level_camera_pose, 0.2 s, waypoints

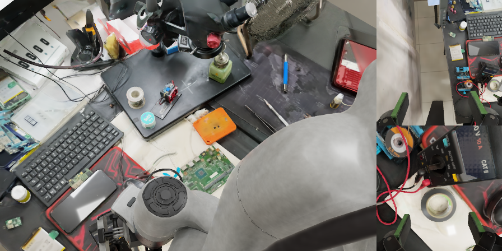R -94 904 150, -17 98 -4, -23 0 97, 91. L -318 571 -25, -36 88 31, 70 3 72, 91. Camera 958, 0 89 45, 100 0 0
R477726287483598496477500597091 L420643244464588531570503572091

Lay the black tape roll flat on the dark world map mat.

R476733287483598496477500597090
